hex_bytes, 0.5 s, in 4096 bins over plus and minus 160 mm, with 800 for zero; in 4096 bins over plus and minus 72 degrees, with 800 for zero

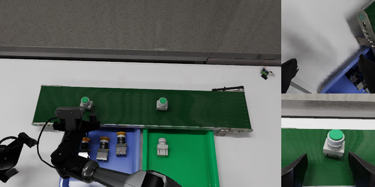R -181 774 355, 3 44 90, 100 -5 -1, 66. L -339 778 203, 19 93 31, 57 -36 74, 99. Camera 871, 2 88 48, 100 -2 0

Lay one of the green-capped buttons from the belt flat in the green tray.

7E77E087E8037F281855F800800800800800800007
